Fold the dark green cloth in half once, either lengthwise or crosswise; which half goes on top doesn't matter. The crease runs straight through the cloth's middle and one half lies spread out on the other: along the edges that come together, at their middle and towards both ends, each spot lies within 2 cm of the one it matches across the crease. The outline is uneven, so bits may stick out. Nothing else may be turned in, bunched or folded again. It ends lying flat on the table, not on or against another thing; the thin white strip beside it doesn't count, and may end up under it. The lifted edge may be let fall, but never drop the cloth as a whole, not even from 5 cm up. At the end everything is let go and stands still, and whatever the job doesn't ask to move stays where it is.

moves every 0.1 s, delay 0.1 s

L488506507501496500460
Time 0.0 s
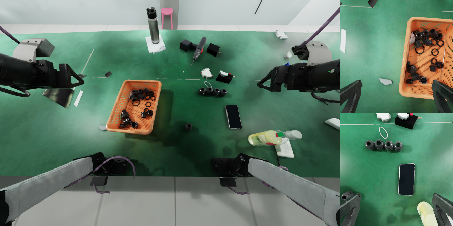C567 R590566307500588547600501499090 L412565307501588547600498503090

L476513513501492501460
L466519520502489501464
L471516519502491501484
L470515521503490502492
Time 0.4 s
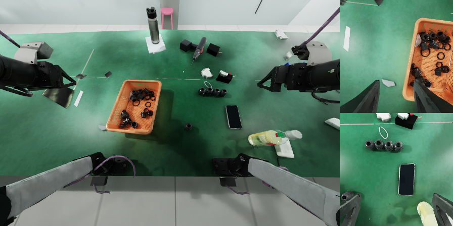C567 R590566307500588547600501499090 L405571310496589546599498512035

L468513523504489502500
L463517524504487502500
L469515521503489502500
L469515521503489502500
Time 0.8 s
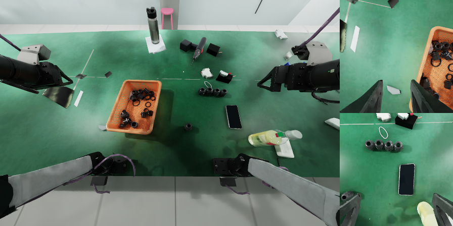C567 R590566307500588547600501499090 L395576315490588546597499523035

L467515522504489503500
L461518523504487503500
L468516519503489502500
L467516520504489502500
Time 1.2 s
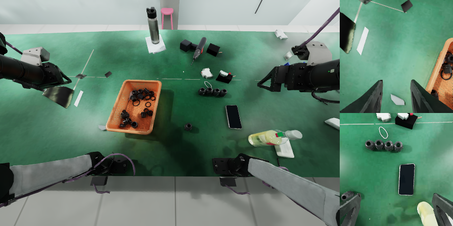C567 R590566307500588547600501499090 L386581321484587546594500533035

L466516521504488503500
L462520523504487503500
L468517519503489502500
L467518518503488502500
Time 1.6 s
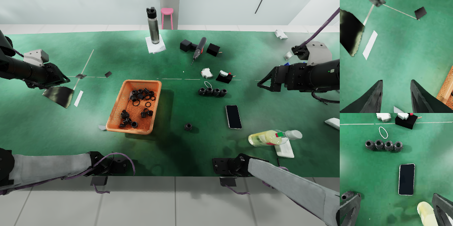C567 R590566307500588547600501499090 L377587326478586545590501543035

L466517519504487503500
L461520522504486503500
L467516518504488503500
L466514519504488503500
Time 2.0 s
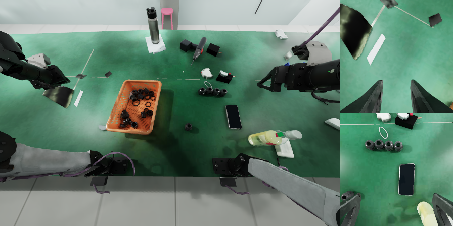C567 R590566307500588547600501499090 L368595331473586542585501553035

L464510521505487504500
L459513524506486504500
L465511520505488504500
L465512519505488504500
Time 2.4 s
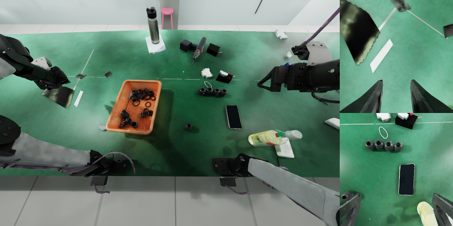C567 R590566307500588547600501499090 L359602335467585540579502562035

L463511520505487504500
L459514523506485505500
L465513518505487504500
L466515516504487504500
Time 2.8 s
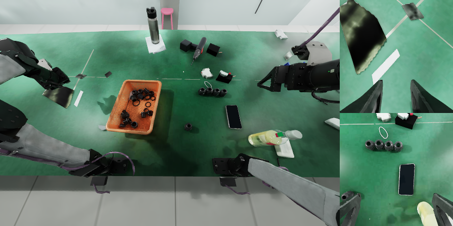C567 R590566307500588547600501499090 L350608341461584538571502570035

L464515518504487504500
L459517521505485505500
L466515516504487504500
L467519513503487503500
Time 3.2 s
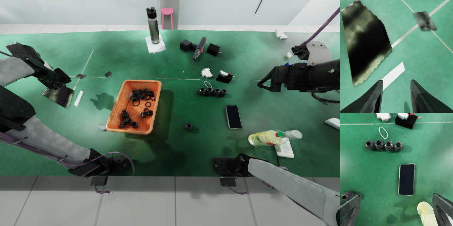C567 R590566307500588547600501499090 L341615346455582534562502578035

L466519515504487504500
L462521517504486504500
L468520513503487504500
L472520509502488503500
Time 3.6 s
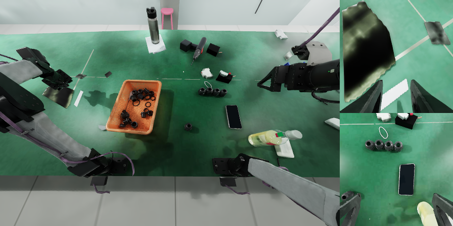C567 R590566307500588547600501499090 L333622351450581531554501584035

L476516507502489503500
L477513508503490503500
L479512506502491503500
L482512504501492502500
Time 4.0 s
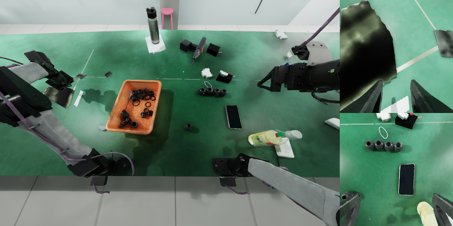C567 R590566307500588547600501499090 L328627353447580528547500588035

L484511502501493502500
L486510501500494502500
L488510499500495501500
L487510500500495501500
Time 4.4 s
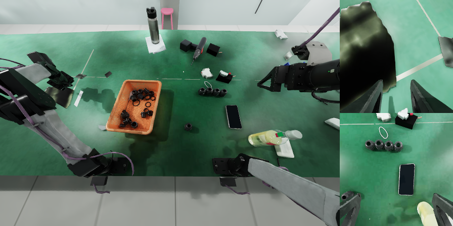C567 R590566307500588547600501499090 L325629355445579527543499590035

L488511499499495501500
L489510499499495501500
L493510497498496501500
L495509495498497500500
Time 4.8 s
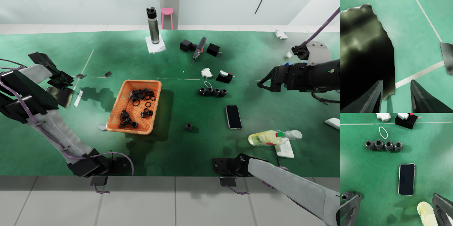C567 R590566307500588547600501499090 L323630356443578527541499591035

L495507495498497500500
L496507496498498500500
L496507496498498500500
L496506496
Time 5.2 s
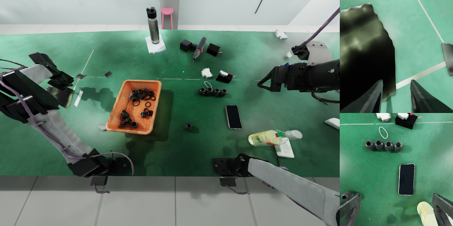C567 R590566307500588547600501499090 L323631356443578526540499592035

L497505496
L498502498
hold
hold
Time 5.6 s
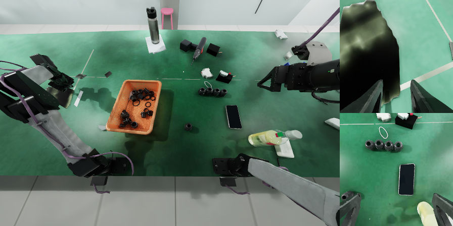C567 R590566307500588547600501499090 L322632355443579524539500592035

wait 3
L499502502
L496504502
L497504502
L496505501
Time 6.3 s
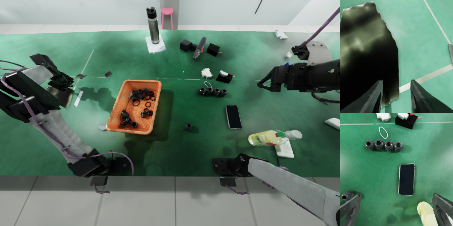C567 R590566307500588547600501499090 L321632356442578524539500592035

L494505501499499500500
L495503500
L494504499
L495505498
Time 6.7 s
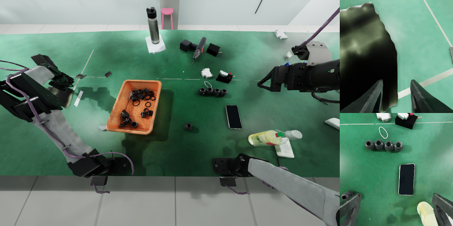C567 R590566307500588547600501499090 L320634356442578524538500592035

L495504499
L494505499
L494506499
L495504500
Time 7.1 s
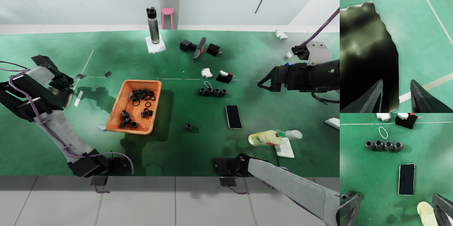C567 R590566307500588547600501499090 L318635357442578523537500593035

L497506499
L499507498
L500507499
L500509499
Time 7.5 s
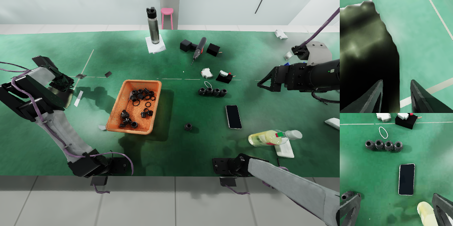C567 R590566307500588547600501499090 L317636357442578523537500593035

L500512499
L500512499
L500514499
L500515498
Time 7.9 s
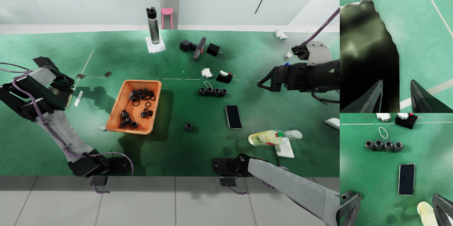C567 R590566307500588547600501499090 L317637357442578523537500593035

L500515498
L500516498
L500516498
L501518498
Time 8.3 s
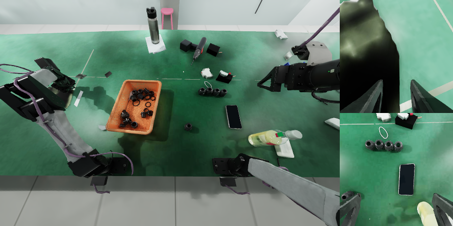C567 R590566307500588547600501499090 L317638357441578523537500593035

L501520498
L500500500500500500500
hold
hold
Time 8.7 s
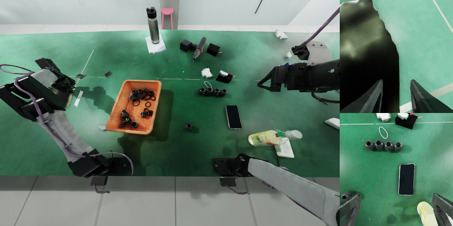C567 R590566307500588547600501499090 L317639357441577523537500593035

hold
L500501500500500500466
L500501500500500500466
L502502501500501499487
L502502501500501499493
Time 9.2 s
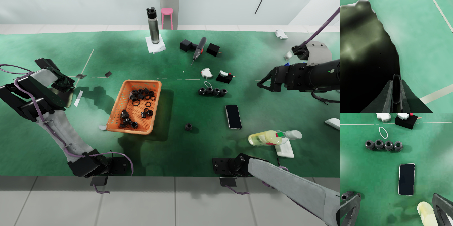C567 R590566307500588547600501499090 L316638357440577523536501593009

L501502501500501499493
L501501501500501499493
L501501501
hold
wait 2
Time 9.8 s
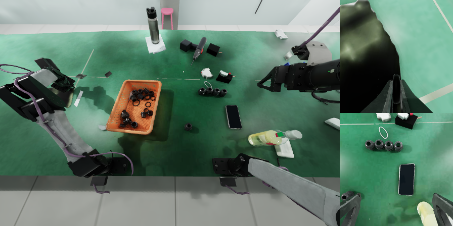C567 R590566307500588547600501499090 L316638357441577523537500593009

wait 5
L500492499506500497493
L500483499512501493493
L499478497515501491493
L499474496517500491493
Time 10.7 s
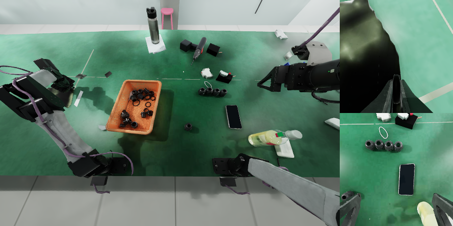C567 R590566307500588547600501499090 L316639357446579529538492592009

L499471496516499492493
L498467496516499494493
L496461493520499493493
L493453491524498492493
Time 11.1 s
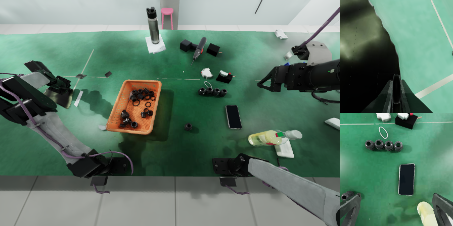C567 R590566307500588547600501499090 L317638355454580539536477590009

L489449488528498492493
L485446488531498493493
L484447488532498494493
L484450488532499494493
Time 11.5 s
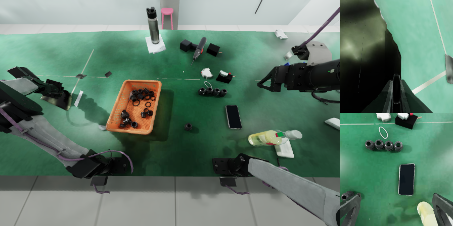C567 R590566307500588547600501499090 L314633347463576553528454584009

L485455488531499494493
L486457490528500496493
L488457494526501498493
L492455501520501502493
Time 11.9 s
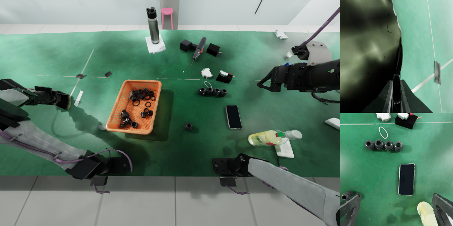C567 R590566307500588547600501499090 L310633339469567567517434573009

L494456503518502504493
L494457502516501504493
L493459500515501504493
L491461496514500504493
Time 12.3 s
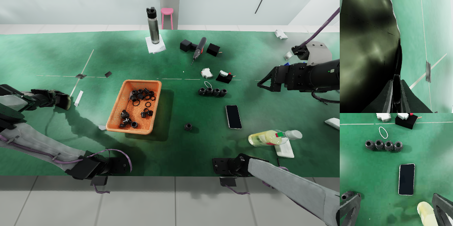C567 R590566307500588547600501499090 L309632338472560575514425565009

L491462495514500504493
L492464496513500504493
L492464497513500504493
L494464500511500505493
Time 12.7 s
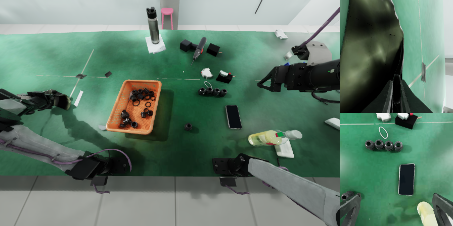C567 R590566307500588547600501499090 L308631336473556579512421560009

L495466502509500506493
L497468502507500506493
L497469502506500506493
L497470502505500506493
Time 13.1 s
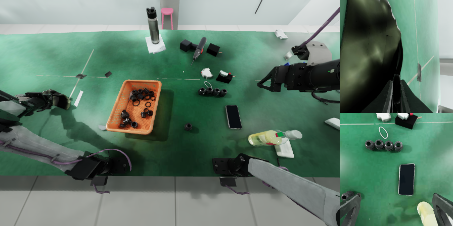C567 R590566307500588547600501499090 L307630336473553580511419557009

L497470502505500506493
L497471502504500506493
L497475502504500505493
L497485501502500503493
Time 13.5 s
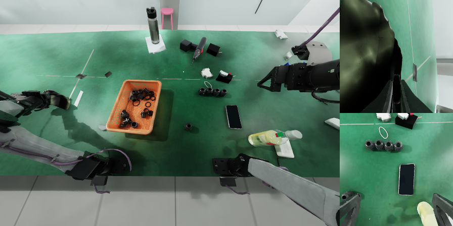C567 R590566307500588547600501499090 L307623336471549582515418555009

L499497500
L500505499
L501506499
L501506499
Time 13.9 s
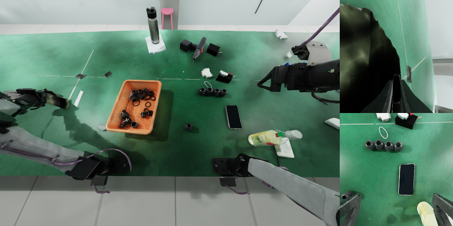C567 R590566307500588547600501499090 L306621337470547583517417553009

L501506499
L501506499
L501506499
L501506499
L501505499
L500505499
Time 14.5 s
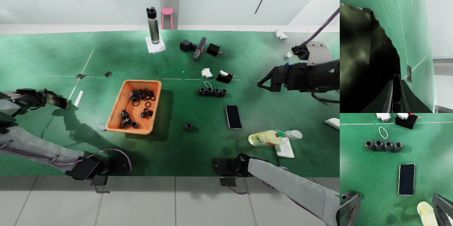C567 R590566307500588547600501499090 L306621336470548583516417554009

L500504500
L500504500
L500503500
L500503500
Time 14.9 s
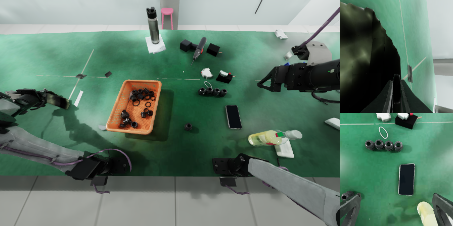C567 R590566307500588547600501499090 L306621336470548582516417554009

L500503500
L500503500
L500503500
L500503500
L500502500
L500502501
L497504495503500499493
L494506490505500498493
L492508485506500498493
L491508483506500498493
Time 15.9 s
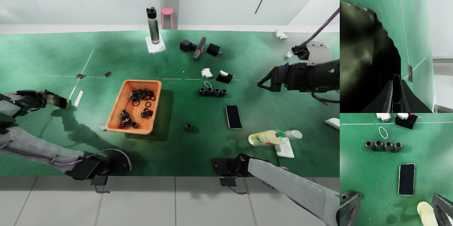C567 R590566307500588547600501499090 L305623334471547583514416552009

L493510485505501499493
L495511488503501500493
L497514491501501501493
L498515492499501502493
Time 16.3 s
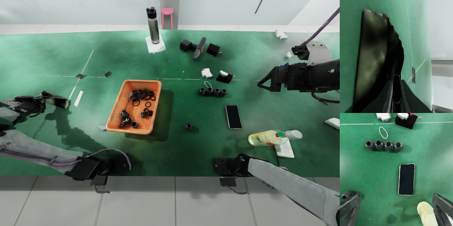C567 R590566307500588547600501499090 L302627328471545584512414550009

L499514494498502503493
L499510496499502503493
L500509498498501504493
L500508499497501504493
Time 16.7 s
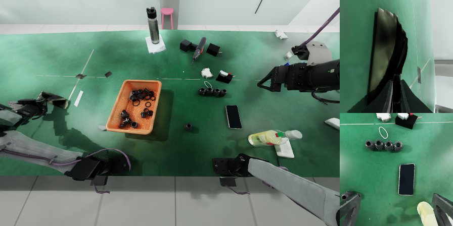C567 R590566307500588547600501499090 L301631326471547583513416552009

L500509500496501504493
L500512499495500504493
L500514499494500504493
L500513499494500503493
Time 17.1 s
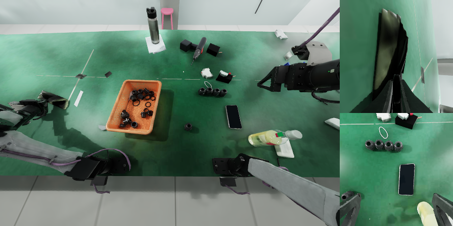C567 R590566307500588547600501499090 L301632326470548582517418554009

L501511499495500502493
L501508500496499501493
L500504500
L500504500
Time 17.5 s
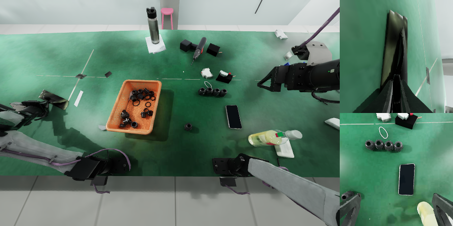C567 R590566307500588547600501499090 L301634325469550581518419556009

L501503501
L501503501
L501503501
L501502501
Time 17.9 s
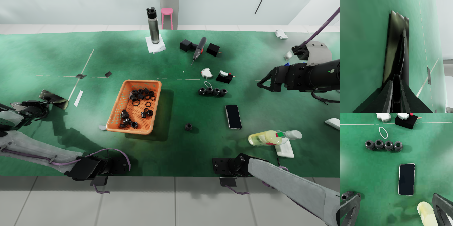C567 R590566307500588547600501499090 L301635325468551580518420557009

L501501501
L501501501
L502501501
L502501501
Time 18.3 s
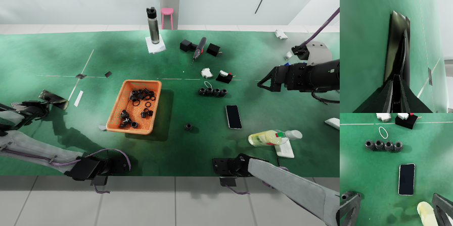C567 R590566307500588547600501499090 L300635325468551580518421558009

hold
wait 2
L501500501500501500517
L501500500500501500517
L501500500500501500513
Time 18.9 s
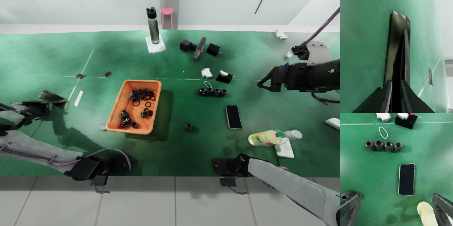C567 R590566307500588547600501499090 L301635325468552580518421558024

hold
hold
hold
L507487482495500503516
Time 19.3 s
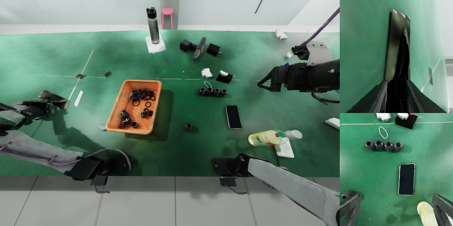C567 R590566307500588547600501499090 L301635326468552580518421558024

L514475465489499506516
L523458456483499509509
L523442453481498513500
L522430460481498517500
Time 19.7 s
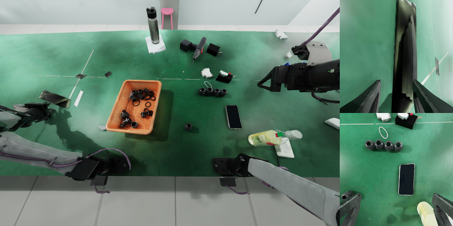C567 R590566307500588547600501499090 L310631316469562572521430569040

L525430465480498517500
L530435470479498515500
L535441473478498514500
L527462481483498509500
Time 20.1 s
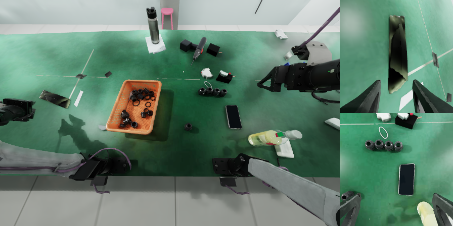C567 R590566307500588547600501499090 L319609308458567561531448580040

L515481485489498505500
L503496487493497502500
L500501489496497500500
L499497492498497501500
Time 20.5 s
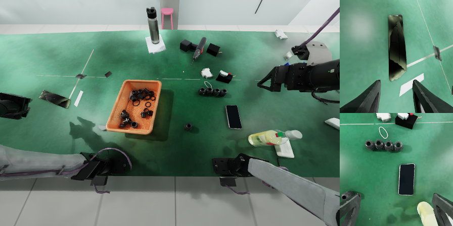C567 R590566307500588547600501499090 L323605307456571555534456583040

L498496493499497501500
L498494495
L498493496
L498492498
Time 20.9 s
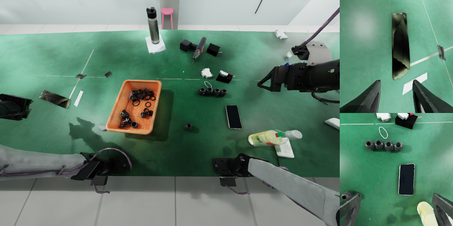C567 R590566307500588547600501499090 L323606305456572553532458585040

L499492499
L499493500
L500495500
hold
